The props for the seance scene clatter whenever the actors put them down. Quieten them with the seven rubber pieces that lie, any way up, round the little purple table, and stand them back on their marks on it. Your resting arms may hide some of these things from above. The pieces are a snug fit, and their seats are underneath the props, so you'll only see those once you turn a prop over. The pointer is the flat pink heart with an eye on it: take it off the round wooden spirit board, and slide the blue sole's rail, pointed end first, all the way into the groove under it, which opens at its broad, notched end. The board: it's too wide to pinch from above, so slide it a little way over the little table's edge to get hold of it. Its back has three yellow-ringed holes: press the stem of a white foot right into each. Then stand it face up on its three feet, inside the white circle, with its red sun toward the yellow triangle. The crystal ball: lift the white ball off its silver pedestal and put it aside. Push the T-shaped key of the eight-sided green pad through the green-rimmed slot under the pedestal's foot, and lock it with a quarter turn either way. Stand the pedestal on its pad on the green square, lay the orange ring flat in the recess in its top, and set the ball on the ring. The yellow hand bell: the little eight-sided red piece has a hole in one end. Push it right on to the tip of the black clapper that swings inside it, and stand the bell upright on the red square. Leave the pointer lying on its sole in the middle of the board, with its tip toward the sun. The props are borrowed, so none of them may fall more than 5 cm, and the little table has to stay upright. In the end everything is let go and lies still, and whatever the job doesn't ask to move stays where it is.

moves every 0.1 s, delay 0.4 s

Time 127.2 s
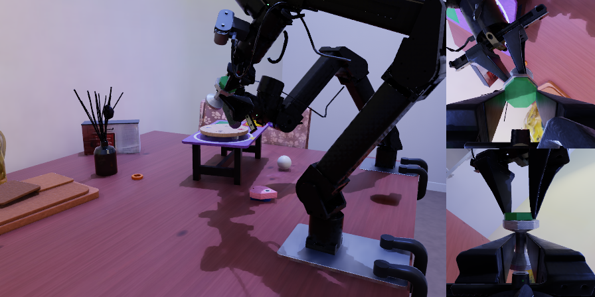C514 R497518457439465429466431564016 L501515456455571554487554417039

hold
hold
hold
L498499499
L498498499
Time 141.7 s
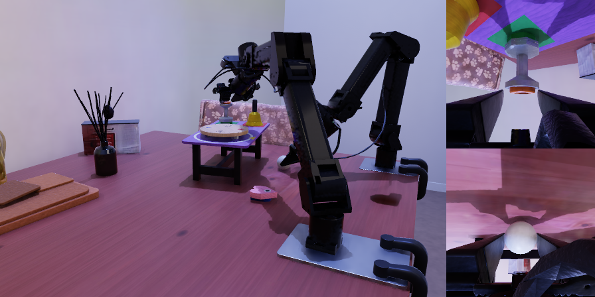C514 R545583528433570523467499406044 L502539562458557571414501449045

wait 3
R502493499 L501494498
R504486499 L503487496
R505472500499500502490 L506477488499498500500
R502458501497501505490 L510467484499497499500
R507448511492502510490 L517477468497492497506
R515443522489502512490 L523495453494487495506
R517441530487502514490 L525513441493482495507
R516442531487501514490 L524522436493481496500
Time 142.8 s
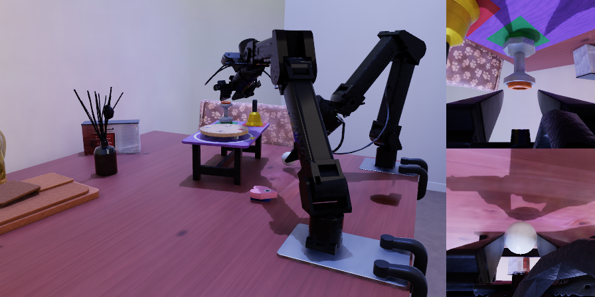C514 R549578528435572522468500405044 L503535559458559569415499448045

R504439530488500510490 L520524434495481498507
R493437530489500506490 L518523434497481499505
R477441528493499498490 L518525436499482501511
R466447527498498491490 L519527437500484502509
R452458522506497489490 L519527437501486503507
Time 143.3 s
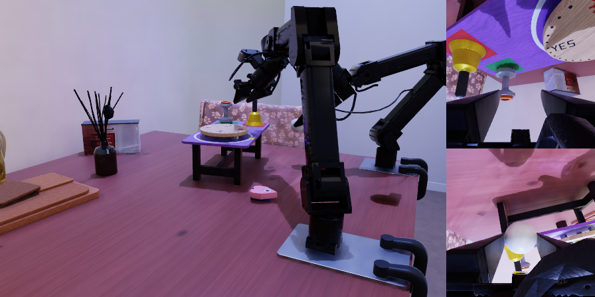C514 R557553541424564513464476410044 L514537534448569551428496431055

R446467517511496489490 L519525438502487504500
R441473515514497493490 L519526438503489502500
R439476516514498498490 L519528438504490499500
R436480516513498502490 L514529440505491497500
R434484516512498504490 L509531442506491496500
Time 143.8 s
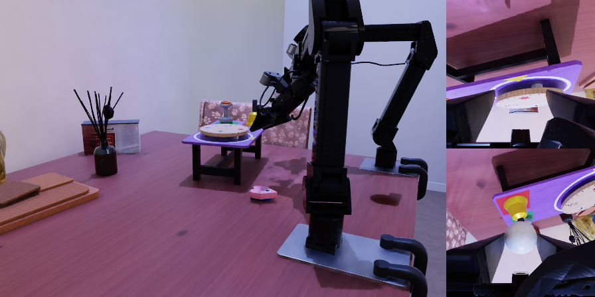C514 R541530553433574508462475411044 L524552501437570534445490417068

R442494514511499506490 L501529454506492497500
R450501512509500507490 L496527466505493497500
R467504509506500507490 L494518484505496498500
R481504506504500507490 L494512495503498499500
R490501504503501506490 L496504501
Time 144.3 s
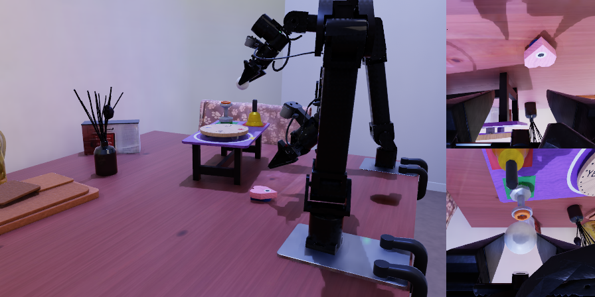C514 R512525559437576518466494406044 L531568471435571528456495410069

R492498504502501506490 L498500501
R493492504502501506490 L499498501
R493489504502501506490
R494487504502501505490
R494488504502501505490
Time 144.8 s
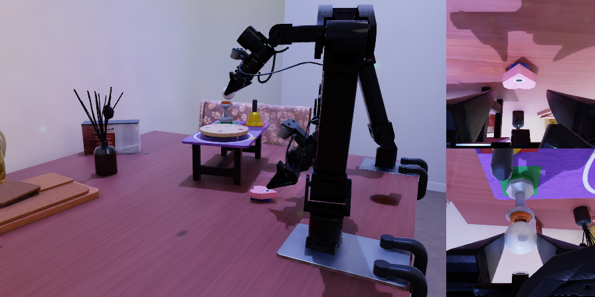C514 R503533560437574521467499405044 L529576465435571527461499408069

R494488503502501505490
R494489503501501505490
R496490503501500504490
R497493502
R498496501
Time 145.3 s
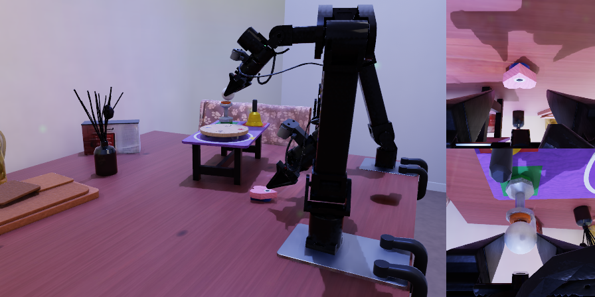C514 R502533561436574522467499406044 L529576465435571527461500408069

hold
hold
hold
R500504500 L497503501
R500507500 L494506503
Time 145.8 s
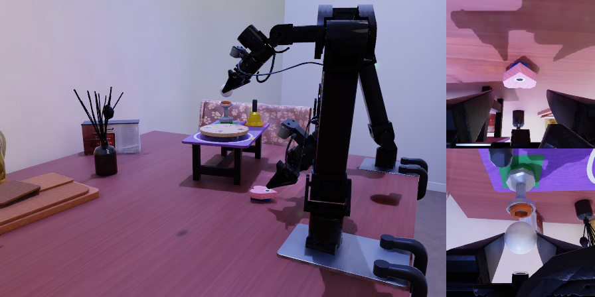C514 R501531561433571523467499406044 L529576465435571528461500408069

R500510500 L489513505
R499510500 L486517507
R499508500 L488517508
R500506500 L491514508
R500505500 L495510505
R500503500 L497507503
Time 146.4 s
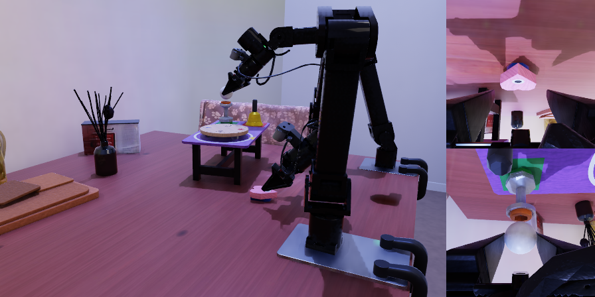C514 R501533561433571523467499406044 L525578466434571526462499408069

R500502500 L500505502501501499460
R501502500 L501504501501501499460
R501502499 L502503500501501499460
R501502499 L502503500500500499460
L501503500500500499460
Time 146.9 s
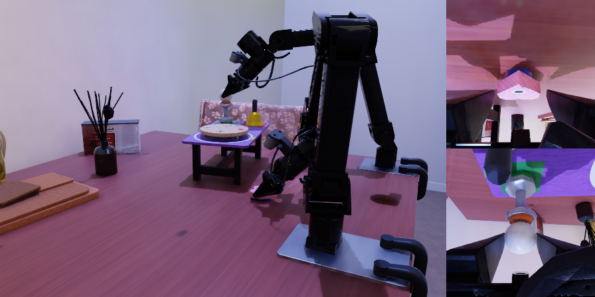C514 R500535561433570523467499406044 L521583468434570527461499408062

L502502499500500499460
L502502500
L502502499
R500502500500500499516 L502502500
R500501500500500499515 L502502500
